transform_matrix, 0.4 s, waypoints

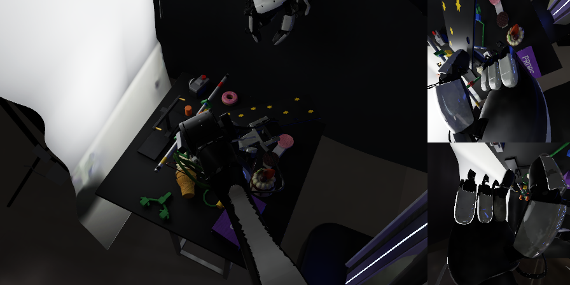R 429 -293 200, -12 56 -82, -98 -21 0, 31, tips 36 99 71, 38 44 76, 22 74 7, 37 72 -7, 50 71 -23. L 400 24 195, 39 -85 -36, -37 21 -91, 2, tips 26 -84 73, 25 -54 75, 19 -76 9, 34 -74 0, 49 -77 -18. Camera 273 443 832, 21 -50 -84, -92 -40 0
right matrix: 0.168 -0.978 -0.120 0.429 -0.801 -0.207 0.562 -0.293 -0.575 0.002 -0.819 0.200; gripper: 0.031; thumb: 0.036 0.099 0.071; index: 0.038 0.044 0.076; middle: 0.022 0.074 0.007; ring: 0.037 0.072 -0.007; little: 0.050 0.071 -0.023
left matrix: -0.846 -0.368 0.385 0.400 -0.480 0.213 -0.851 0.024 0.231 -0.905 -0.357 0.195; gripper: 0.002; thumb: 0.026 -0.084 0.073; index: 0.025 -0.054 0.075; middle: 0.019 -0.076 0.009; ring: 0.034 -0.074 0.000; little: 0.049 -0.077 -0.018

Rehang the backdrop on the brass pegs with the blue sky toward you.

right matrix: 0.168 -0.978 -0.120 0.429 -0.801 -0.207 0.562 -0.293 -0.575 0.002 -0.818 0.200; gripper: 0.035; thumb: 0.036 0.098 0.071
left matrix: -0.532 -0.640 0.554 0.367 -0.697 -0.041 -0.716 0.038 0.481 -0.767 -0.424 0.175; gripper: 0.000; thumb: 0.026 -0.084 0.074
